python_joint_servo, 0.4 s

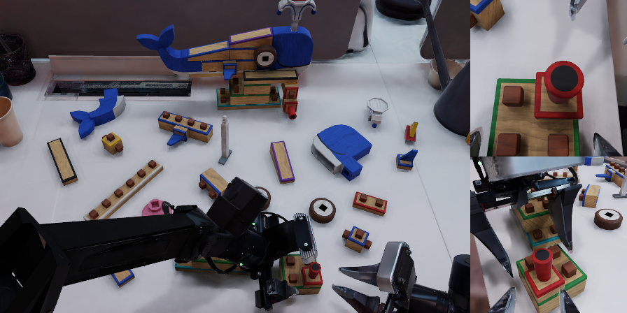R joints -7 85 16 32 -65 -36, 274 -178 81, 43 86 -26, 89 -45 -1, 30. L joints -43 119 78 -12 28 35, 309 -98 42, 3 -70 -71, -100 -6 1, 78. Camera 6 2 707, 64 0 -77, 1 -100 1
right.servo_j([-0.130, 1.489, 0.280, 0.559, -1.131, -0.620])
right.gripper.move(0.030)
left.servo_j([-0.746, 2.080, 1.354, -0.215, 0.481, 0.619])
left.gripper.move(0.078)

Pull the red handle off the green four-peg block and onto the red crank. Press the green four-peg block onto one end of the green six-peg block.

right.servo_j([-0.030, 1.577, 0.292, 0.749, -1.051, -0.502])
right.gripper.move(0.029)
left.servo_j([-0.771, 2.146, 1.404, -0.190, 0.467, 0.594])
left.gripper.move(0.077)
